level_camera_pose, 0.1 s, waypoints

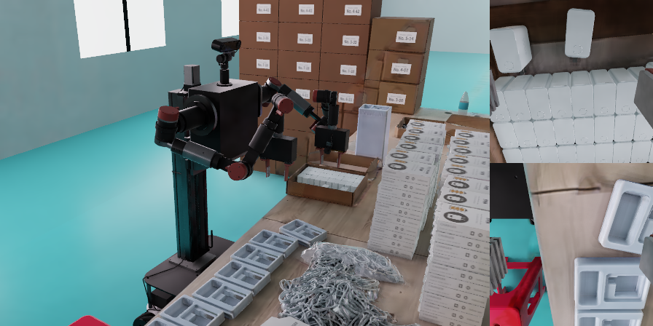R 123 652 1645, 0 100 1, 85 0 -53, 70. L 375 696 1905, 0 100 0, -85 0 53, 70. Base. Camera 859, 0 34 94, 100 0 0
R531663661500600501585500447070 L594674726500600500415500553070 B500500500

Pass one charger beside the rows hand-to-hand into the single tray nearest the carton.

R531663662500600501585500447070 B515505497
